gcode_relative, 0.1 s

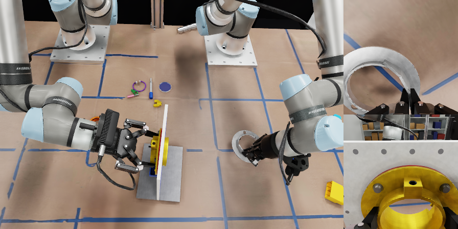R 633 7 220, 9 93 -35, 100 -10 -1, 83. L 588 326 76, -17 -29 -94, 79 -61 5, 5. Camera 850 11 814, -49 6 -87, 2 100 6

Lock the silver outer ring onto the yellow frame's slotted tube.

T1 G91 G1 X0.0 Y0.0 Z0.0 A0.0 B0.0 C0.0 S41.8
T2 G91 G1 X7.4 Y-19.9 Z17.2 A-6.0 B-0.5 C-1.5 S0.0
